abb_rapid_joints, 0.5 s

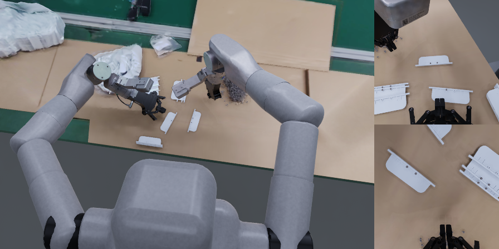R joints 93 8 -125 -55 33 8 62, 510 -79 36, -2 5 -100, 88 47 0, 2. L joints -64 37 88 -55 -45 -16 -73, 438 89 36, -22 -80 -56, -96 27 -1, 0. Camera -15 -25 1175, 34 2 -94, 7 -100 0
T_ROB_R: MoveAbsJ [93.5,7.7,-125.3,-54.5,32.8,8.1,62.4], vmax, fine, tool0;
T_ROB_R: g_MoveTo 2.4;
T_ROB_L: MoveAbsJ [-64.5,37.0,87.5,-54.9,-44.7,-15.5,-73.4], vmax, fine, tool0;
T_ROB_L: g_MoveTo 0.0;

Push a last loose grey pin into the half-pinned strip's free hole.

T_ROB_R: MoveAbsJ [91.1,13.9,-119.3,-58.3,41.5,10.1,59.7], vmax, fine, tool0;
T_ROB_R: g_MoveTo 0.4;
T_ROB_L: MoveAbsJ [-66.1,37.1,91.0,-55.1,-47.1,-16.4,-72.3], vmax, fine, tool0;
